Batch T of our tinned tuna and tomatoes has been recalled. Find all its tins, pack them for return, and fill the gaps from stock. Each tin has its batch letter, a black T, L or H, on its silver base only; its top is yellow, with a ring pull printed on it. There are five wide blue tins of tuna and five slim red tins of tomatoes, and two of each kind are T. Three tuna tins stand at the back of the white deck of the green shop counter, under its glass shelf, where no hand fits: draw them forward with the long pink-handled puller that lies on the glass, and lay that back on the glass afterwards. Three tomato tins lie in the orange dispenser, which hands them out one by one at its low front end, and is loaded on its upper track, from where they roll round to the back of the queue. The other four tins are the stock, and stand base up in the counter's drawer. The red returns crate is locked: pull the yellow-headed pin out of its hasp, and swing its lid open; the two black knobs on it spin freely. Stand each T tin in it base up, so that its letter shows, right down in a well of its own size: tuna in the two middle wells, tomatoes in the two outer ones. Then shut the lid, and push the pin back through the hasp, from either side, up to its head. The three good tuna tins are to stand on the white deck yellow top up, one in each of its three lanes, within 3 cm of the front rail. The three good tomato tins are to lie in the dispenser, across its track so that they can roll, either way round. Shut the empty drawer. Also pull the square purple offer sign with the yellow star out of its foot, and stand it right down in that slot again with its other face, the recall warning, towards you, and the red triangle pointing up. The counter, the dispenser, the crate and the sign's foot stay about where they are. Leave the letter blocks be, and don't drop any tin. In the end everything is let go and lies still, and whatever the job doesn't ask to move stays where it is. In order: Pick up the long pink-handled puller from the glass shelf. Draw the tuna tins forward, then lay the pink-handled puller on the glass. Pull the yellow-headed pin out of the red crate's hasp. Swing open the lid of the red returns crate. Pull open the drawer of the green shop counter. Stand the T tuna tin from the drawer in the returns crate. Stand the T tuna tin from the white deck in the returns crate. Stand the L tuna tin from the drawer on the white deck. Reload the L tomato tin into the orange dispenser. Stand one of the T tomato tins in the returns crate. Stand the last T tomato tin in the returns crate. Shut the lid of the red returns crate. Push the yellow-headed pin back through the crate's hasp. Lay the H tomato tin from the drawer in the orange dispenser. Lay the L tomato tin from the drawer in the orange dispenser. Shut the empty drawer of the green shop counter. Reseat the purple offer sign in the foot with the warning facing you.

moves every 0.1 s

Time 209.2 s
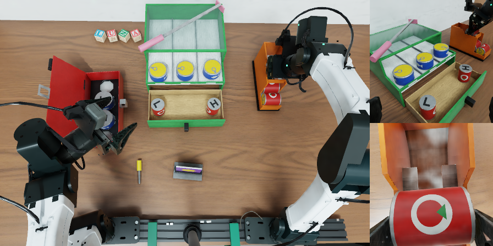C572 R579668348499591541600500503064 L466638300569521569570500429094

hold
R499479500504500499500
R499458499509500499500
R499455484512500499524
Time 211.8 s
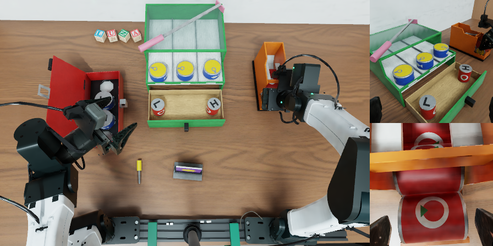C572 R579683331499587549600500503073 L466638300569521569570500429094

R501519502497500500500
R501512500
R501507500
R501503500
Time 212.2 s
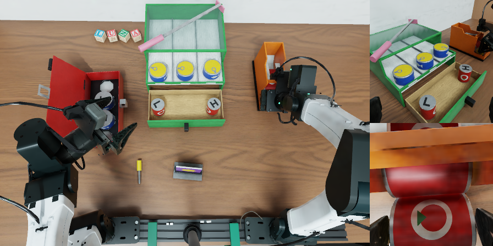C572 R579686331499588548600500503073 L466638300569521569570500429094

R501502500
R501502500
R501502500
R501502500
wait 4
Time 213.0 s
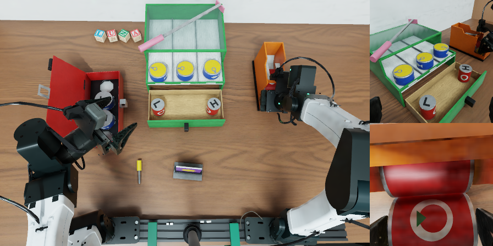C572 R579687331499588547600500503073 L466638300569521569570500429094

R501499501500501500460
R501500501500501500460
R501499501500501500460
R501499501500501499460
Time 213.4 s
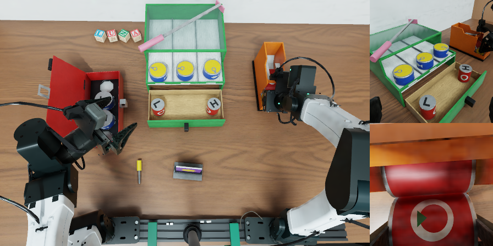C572 R579687331498588547600500503054 L466638300569521569570500429094

R501499501500501499460
hold
R500480500504500500490
R500461500507500499490
R500440499512499496490
R502422500517498493490
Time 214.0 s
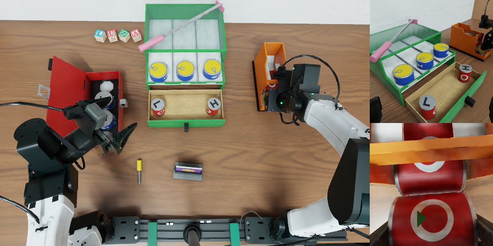C572 R579679330499587550600499503054 L466638300569521569570500429094

R486432498516484483490
R468452493511472474490
R455469486506463467490
R456476481504461463490
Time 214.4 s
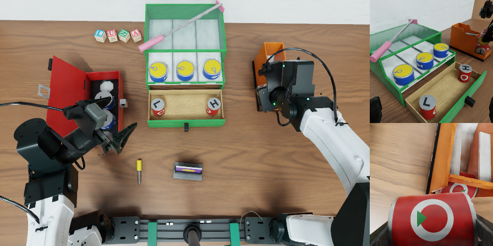C572 R568666329501581558595480526054 L466638300569521569570500429094

R461474479506461461490 L505494505492500496500
R463470480508460460490 L509488509483500493500
R465469478509461460490 L517484512472501487500
R466470476509461459490 L523482512467502484500
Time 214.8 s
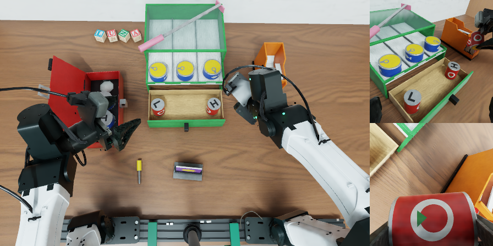C572 R549661321502578563555446564054 L470638301573531561568476430094

R468470474510462459490 L527487509461502482500
R470469473511462459490 L529489507458501483500
R472468472512463459490 L530489505456500485500
R473468471513464459490 L530489504456499487500
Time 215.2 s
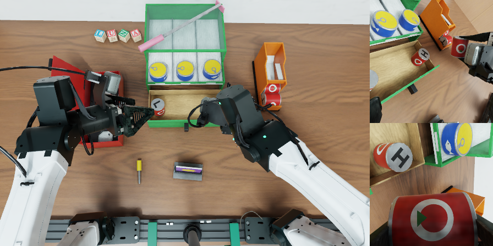C572 R534654312501572570498430572054 L480637302581543539558435452094

R474468470515465458490 L531490503455497490500
R476468469516466458490 L531491501454497492500
R479467468517467458490 L532491499454496495500
R481466468518468458490 L532492498454496497500
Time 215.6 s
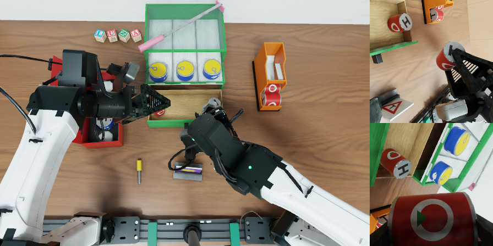C572 R520647300496563578444434550054 L490636300584552513553416494094

R490465473519473461490 L532493496454495501500
R497465478519478464490 L531495495454494504500
R500480488512487478490 L528488494460495503500
R497495495505494491490 L526480493466496500500
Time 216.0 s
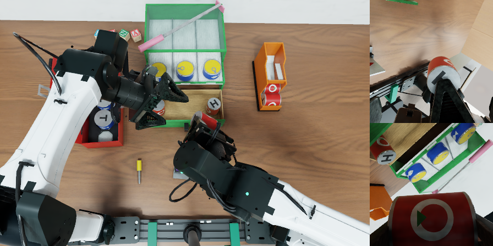C572 R515642293492555583417450525054 L499636298582556490556424532094

R499499500502499498490 L517490496478497499500
L511502497487498498500
R501497500 L507506498493499498500
R501496500 L506503496494499497500
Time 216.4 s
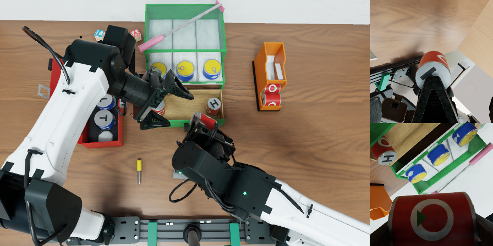C572 R514643293493555583416452524054 L502634297581556484556431545094

R501496500 L506503495495500497500
R502496500 L505502495495500497500
R503497500 L505502496496500498500
R503497500 L505502496496500498500
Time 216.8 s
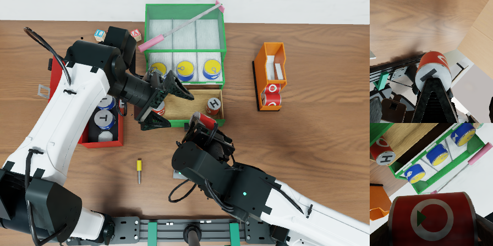C572 R514642293492555583416451524054 L502635297582555483556431546094

R503497500 L504501496497500498500
R502496500 L503500498
R502496500
R501497500
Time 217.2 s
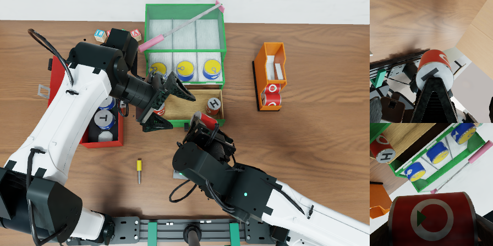C572 R515642293493554584416451524054 L503635296583553482554431548094

hold
hold
hold
L508504496502500501473
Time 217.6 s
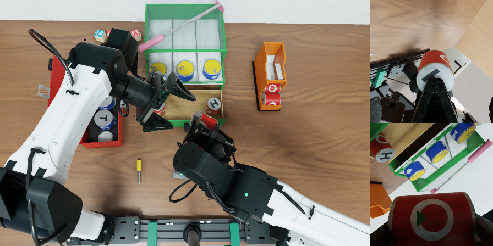C572 R515642293493553584416451524054 L504635296583553482554431547086

L517506493504500502473
L521508488502500503487
L520505488501498503500
L515504492501497503500
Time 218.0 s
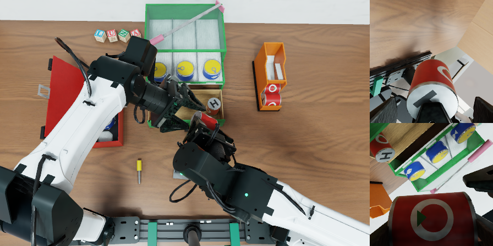C572 R515642293493553584416451524054 L512639294583553482555429543067

L512505493501496504500
L507506496498497503500
L504506497495498502500
L500503500496498501500
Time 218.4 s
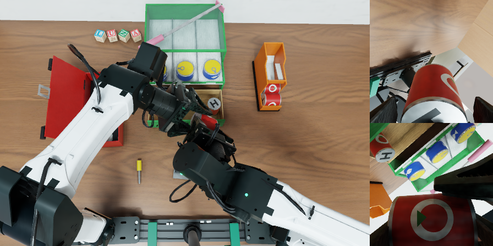C572 R515642293493553584416451524054 L516642292583553481555431546067

L500502500
L500502500
L500502500
hold
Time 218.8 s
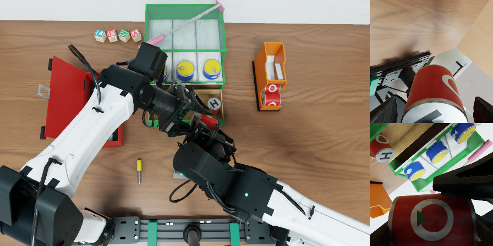C572 R515642293493553584416451524054 L516642292583553481555431548067

hold
hold
hold
L500501501500500500460
L500500501500500500460
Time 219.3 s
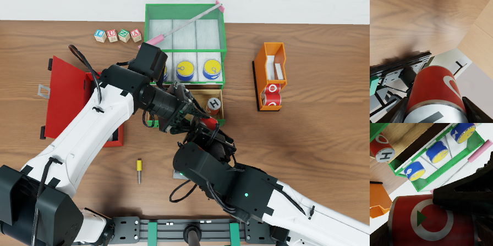C572 R515642293493553584416451524054 L516642292583553481555432548044

L500500500500500500460
L499500500500500500460
L499500500500500500460
L499500500500500500460
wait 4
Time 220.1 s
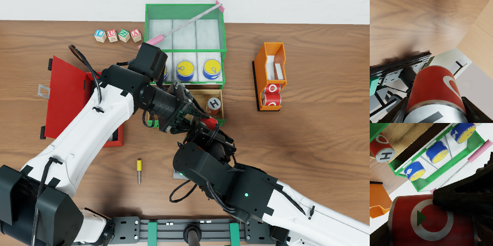C572 R515642293493553584416451524054 L516642292583553481555432548043

R500500500500500500521
R500500500500500500521
R500500500500500500518
hold
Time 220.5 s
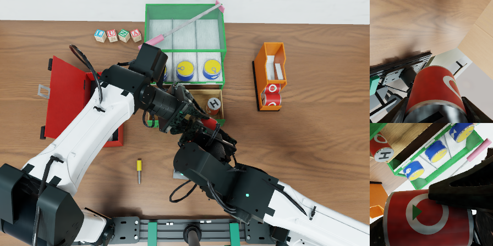C572 R515641293492553584416450523074 L516643292582553481555432549043

L497496520505500499490
L495495538508499497490
R504489494498502506500 L481514540511499504490
R508475487496505514500 L464531531513499511490
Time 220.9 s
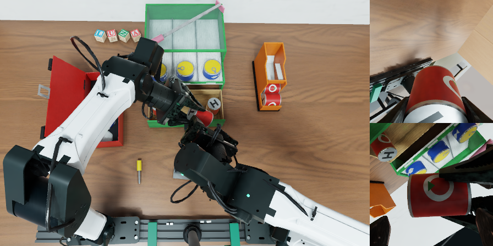C572 R517641292494555583416452525074 L512648300581556483556433549043

R514486497490511529500 L447527522525499518490
R513501511486516542500 L435521519535500522490
R515515516481518547520 L426518514537502527490
R514525511478515546520 L422512511537504530490
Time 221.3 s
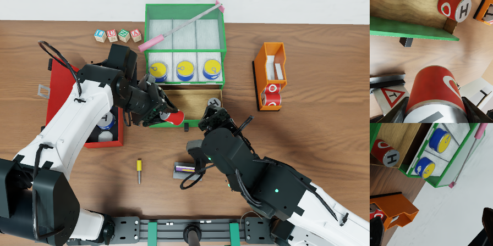C572 R525639296488559580446428544089 L493657303567574500569437534044

R509521507478512549509 L420516507532505533490
R507515505479512551500 L417520503527506536490
R507511502479510552500 L416520499522507538490
R507508501479509553500 L415517496519507540490
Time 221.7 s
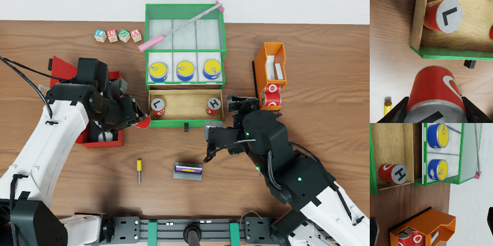C572 R533642301473560575495421561094 L468665302542590516588456519044

R508504498480507554500 L414514492516508541490
R507501496481506554500 L413512489512508542490
R508497492481504555500 L417506488509508540490
R509494490482502556500 L421500487507507539490
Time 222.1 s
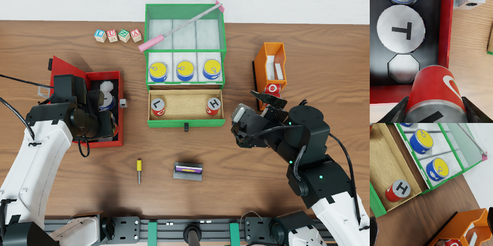C572 R542642304456549575543438566094 L445671297510597523599487511044

R512491485482499557500 L456500494503506524490
R513489480482495557500 L488504499500505511490
R513488477484493551500 L501503503500503504490
R512487476486492546500 L500502503
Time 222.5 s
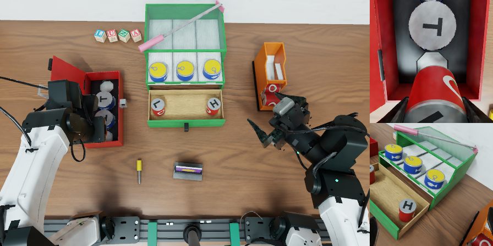C572 R553638303442528576572474565094 L439673295501597522600498507044

R495494478487489532500 L497499504501500503490
R481502481487485521500 L497498504502500503490
R480504486491487512500 L497498504502500503490
R487505491494492508500 L497497504502500503490
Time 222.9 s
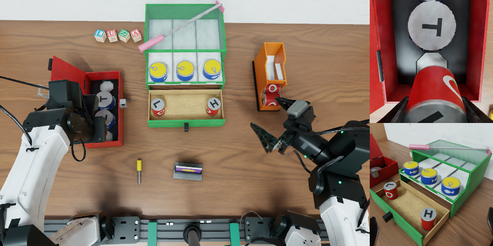C572 R552637300432521570571492570094 L440673296501597522600498506044

R491505493495494506500 L497497503502500503490
R493505495496495505500 L497498502501500503490
R494504495496495504500 L497498502
R494504495496495503500 L498498501
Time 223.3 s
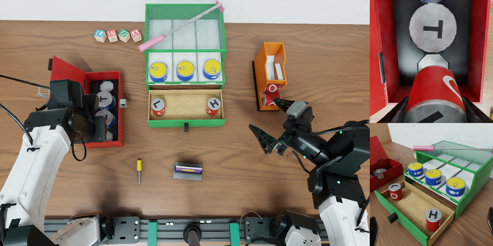C572 R551637299430521568569495572094 L439673296499597523600500506044

R495504496497496503500 L498498501
R497502498498498502500 L499498501
R498501499 L500498501
L500498501
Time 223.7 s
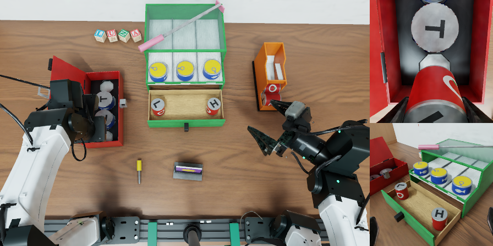C572 R550638298428520566567499574094 L439673296498597523600501506044

L500498501
L500498501
L500498501
L500498501
L500498501
L500511502496500499490
L499524503492500499490
L499532503490500499490
L499531502490500499490
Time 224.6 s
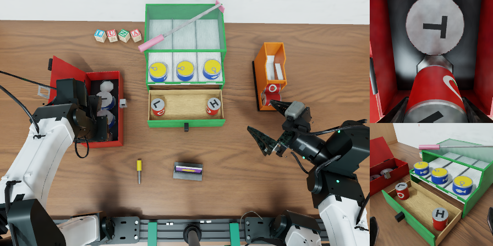C572 R550638298427520566567499574094 L439680297499599516600500506044

L499525501492500499490
L499522501493500499490
L499514501496500499490
L499508501
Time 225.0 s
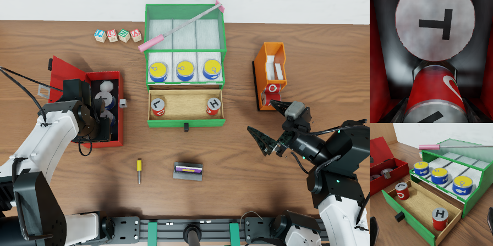C572 R550638298427520566567499574094 L439685297500600510600500506044

L499504501
L499504501
L499504501
L499504500
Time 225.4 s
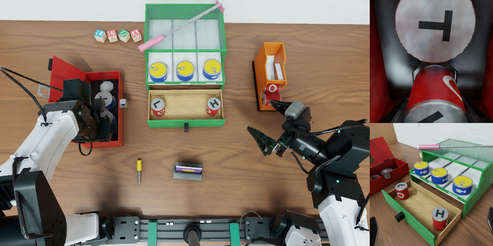C572 R550638298427521566567499574094 L439686297500600510600500506044

L500503501
L500501501
hold
hold
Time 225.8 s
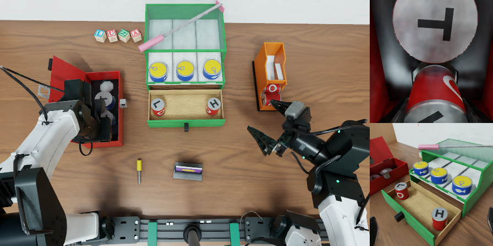C572 R550638298428521566567499574094 L439686296500600509600500506044

hold
hold
hold
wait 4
L500506500499500500490
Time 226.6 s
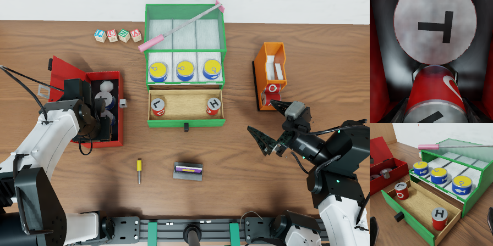C572 R550638298428521566567499574094 L439686297500600509600500506044

L500511500497500500490
L500510499
L500505499
hold
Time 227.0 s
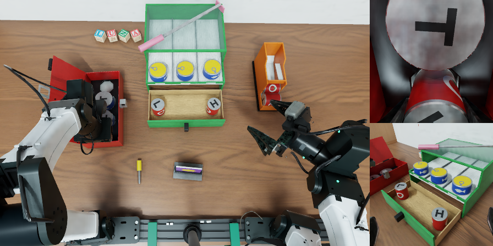C572 R550638298428521566567499574094 L439689297500600506600500506044

hold
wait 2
R511501518495508498500 L500500500500500500514
R521503536489517496500 L500500500500500500509
R533513552482527493493 L500500500500500500508
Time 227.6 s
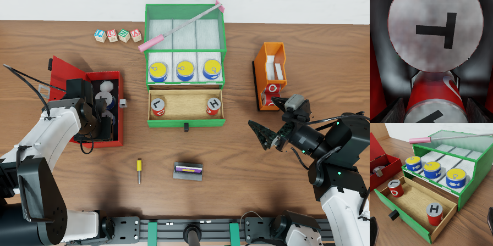C572 R553641304433529569573505568092 L439689297500600507600500506053

R541524559477532491493
R547538559473536489500 L500485497504500501500
R551545556472537486500 L500468496508500501500
R553548550473537482500 L502450494515501501500
